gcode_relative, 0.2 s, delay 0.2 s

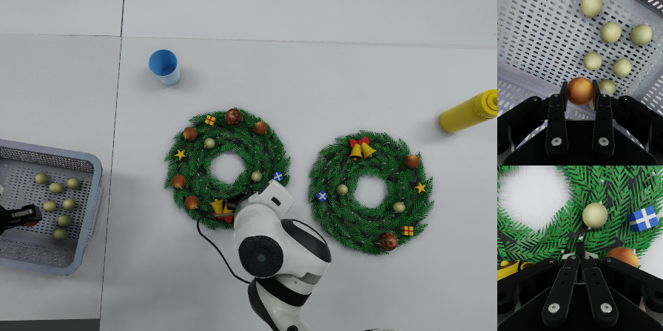R 486 -14 33, 35 4 -94, 8 -100 -1, 0. L 411 503 106, 1 -1 -100, 32 -95 2, 34. Camera 435 1 867, 15 -1 -99, 2 -100 1

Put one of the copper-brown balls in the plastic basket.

T1 G91 G1 X0.0 Y0.0 Z0.0 A0.0 B0.0 C0.0 S0.3
T2 G91 G1 X-0.1 Y0.2 Z-5.2 A0.1 B0.0 C0.2 S43.6
